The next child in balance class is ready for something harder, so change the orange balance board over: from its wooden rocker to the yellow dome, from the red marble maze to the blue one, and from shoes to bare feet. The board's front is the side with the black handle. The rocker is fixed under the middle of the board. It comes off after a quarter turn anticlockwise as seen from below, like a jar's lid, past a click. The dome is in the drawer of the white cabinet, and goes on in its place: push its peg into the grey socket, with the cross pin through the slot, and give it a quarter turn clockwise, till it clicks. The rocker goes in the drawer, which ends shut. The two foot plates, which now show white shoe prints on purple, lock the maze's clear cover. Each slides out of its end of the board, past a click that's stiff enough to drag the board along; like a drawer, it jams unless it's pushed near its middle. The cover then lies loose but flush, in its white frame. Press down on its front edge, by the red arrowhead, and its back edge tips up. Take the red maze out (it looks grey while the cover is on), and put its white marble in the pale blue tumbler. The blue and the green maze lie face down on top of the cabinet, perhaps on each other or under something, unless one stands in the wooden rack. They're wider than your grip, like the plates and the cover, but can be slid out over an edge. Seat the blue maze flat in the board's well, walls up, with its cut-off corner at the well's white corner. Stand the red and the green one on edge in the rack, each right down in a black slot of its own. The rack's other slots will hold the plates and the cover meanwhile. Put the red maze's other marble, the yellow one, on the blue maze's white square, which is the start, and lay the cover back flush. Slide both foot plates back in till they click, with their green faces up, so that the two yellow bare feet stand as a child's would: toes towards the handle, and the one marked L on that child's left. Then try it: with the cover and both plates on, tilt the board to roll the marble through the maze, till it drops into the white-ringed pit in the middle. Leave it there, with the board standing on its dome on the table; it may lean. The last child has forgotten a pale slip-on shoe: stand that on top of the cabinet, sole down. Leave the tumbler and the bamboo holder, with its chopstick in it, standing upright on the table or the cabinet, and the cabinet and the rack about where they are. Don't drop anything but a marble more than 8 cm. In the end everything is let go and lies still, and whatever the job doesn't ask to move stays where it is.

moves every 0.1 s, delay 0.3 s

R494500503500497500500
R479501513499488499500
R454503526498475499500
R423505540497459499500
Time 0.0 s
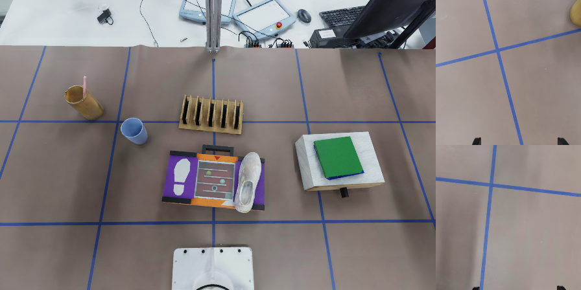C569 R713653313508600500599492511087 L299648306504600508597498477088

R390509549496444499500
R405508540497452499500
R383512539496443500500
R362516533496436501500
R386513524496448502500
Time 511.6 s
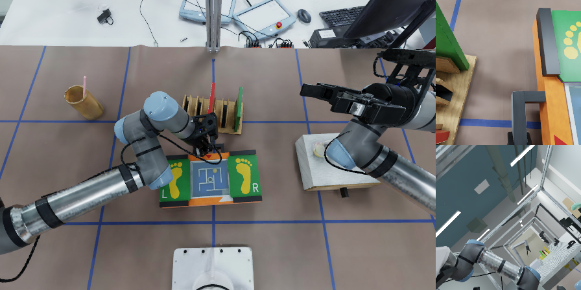C569 R540575301403477496482565574087 L496695320539592498506496400016

L501495497504500502490
L501498497
L500499498
L500499498
hold
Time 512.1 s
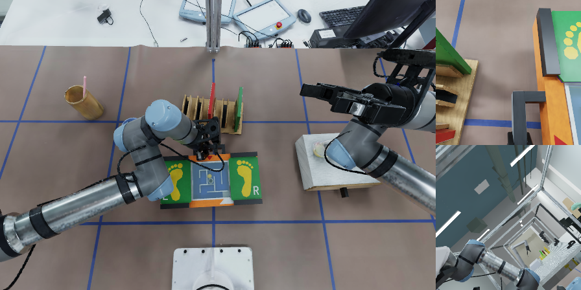C569 R540575301403477496482565574087 L497692319536593507506505400016

hold
hold
hold
hold
hold
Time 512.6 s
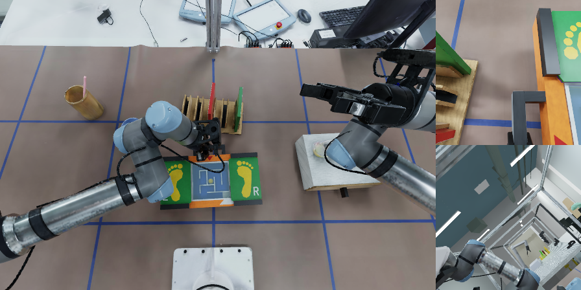C569 R540575301403477496482565574087 L497692319535593508506506400016

L500502501498500500490
L500504502496500500490
L500506503495500500490
L500507505494500500490
L500508505493500500490
L500508505493500500490
L500506504495499500490
L500504504496499501490
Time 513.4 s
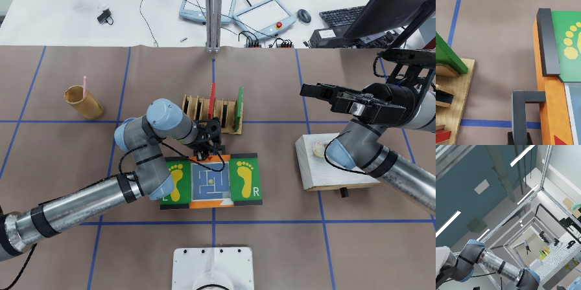C569 R540575301403477496482565574087 L497693319535593504505502400016

L500502503498499501514
L500501503499500500511
L500500503500500500511
L500499502500500500511
L500499502500500500509
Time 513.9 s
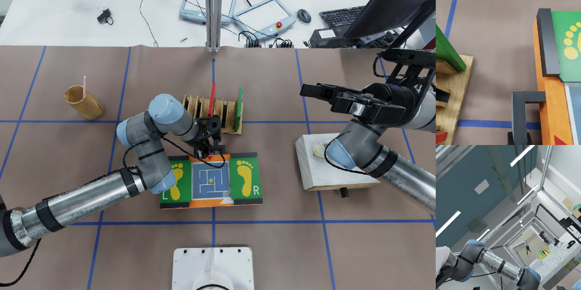C569 R540575301403477496482565574087 L497695319535594499506497400016

L499499502
hold
hold
hold
hold
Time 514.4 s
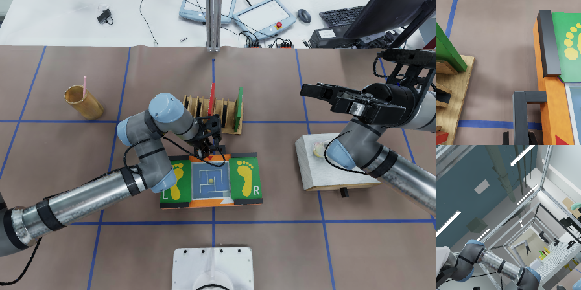C569 R540575301403477496482565574087 L497695320535594499506496400026

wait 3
L497492500
L494483500
L491474500
L489468500
L489453500
L491440500
L493427500
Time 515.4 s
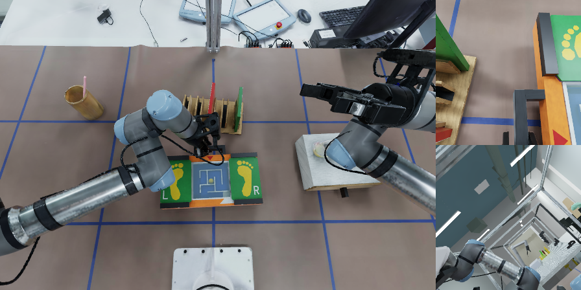C569 R540575301403477496482565574087 L496692320535594499506496400026

L495417500
L496412500
L496408500
L497429500
L499450500
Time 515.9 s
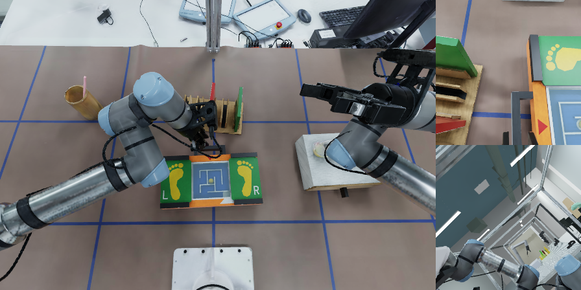C569 R540575301403477496482565574087 L493674320535594499506496400026

L499471499
L500485499
L500494500
L501500500
L501503500
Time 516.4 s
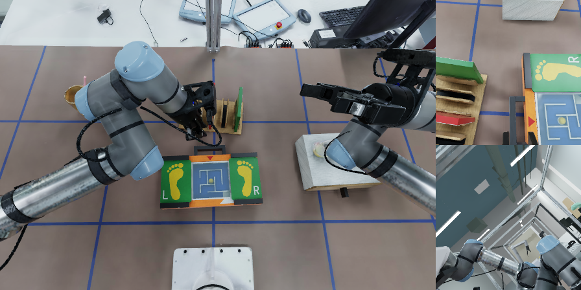C569 R540575301403477496482565574087 L492654320535594499506496400026

L501505500
L501505500
L500506500
L500505500
L500503499
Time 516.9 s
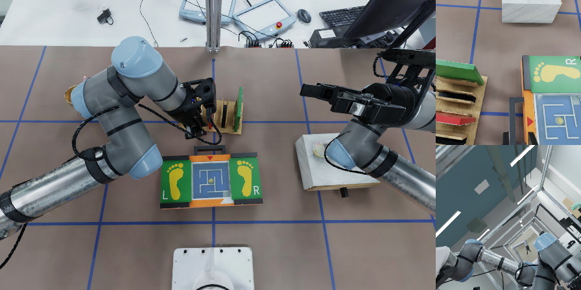C569 R540575301403477496482565574087 L492652320535594499506496400026

L499502499
hold
hold
hold
hold
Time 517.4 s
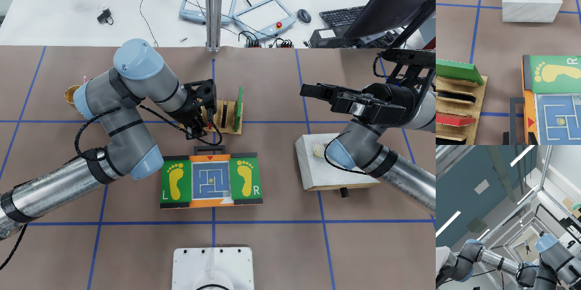C569 R540575301403477496482565574087 L493653320535594499506496400026

hold
L501498500
hold
hold
hold
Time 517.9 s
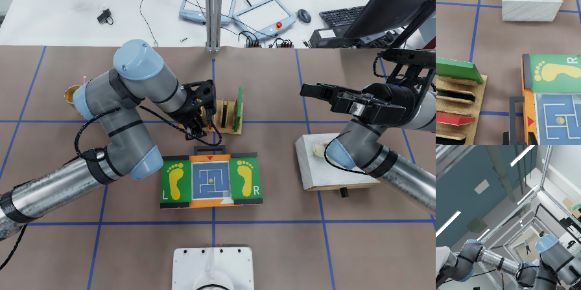C569 R540575301403477496482565574087 L492654320535594499506496400026

hold
hold
hold
hold
hold
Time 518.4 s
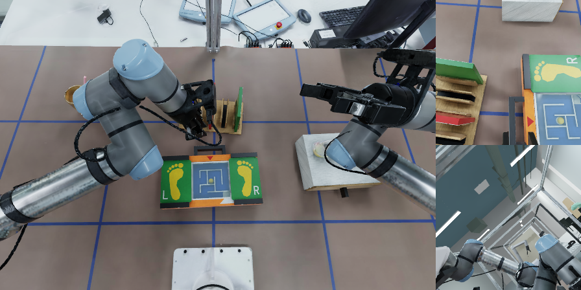C569 R540575301403477496482565574087 L492653320535594499506496400026

hold
hold
hold
hold
hold
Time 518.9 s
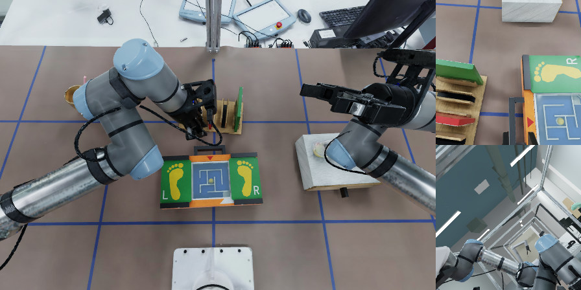C569 R540575301403477496482565574087 L493653320535594499506496400026

done
